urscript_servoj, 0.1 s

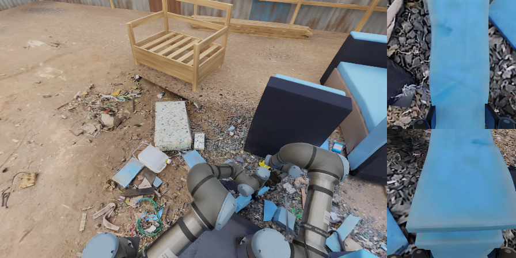R joints -118 -164 -79 -66 116 -161, 445 -557 60, -29 65 -70, 86 50 11, 59. L joints -144 -161 -61 -48 90 7, 359 -420 143, -1 0 -100, -88 -48 1, 58. Camera -112 3 1326, 67 -4 -74, -3 -100 3
servoj([-2.0644, -2.8553, -1.3825, -1.1545, 2.0262, -2.8078]) # right
rq_move(82) # right
servoj([-2.5119, -2.8135, -1.0683, -0.8381, 1.5677, 0.1300]) # left
rq_move(87) # left

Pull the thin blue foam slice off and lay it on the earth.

rq_move(199) # right
servoj([-2.5120, -2.7805, -1.0838, -0.8551, 1.5680, 0.1297]) # left
rq_move(125) # left
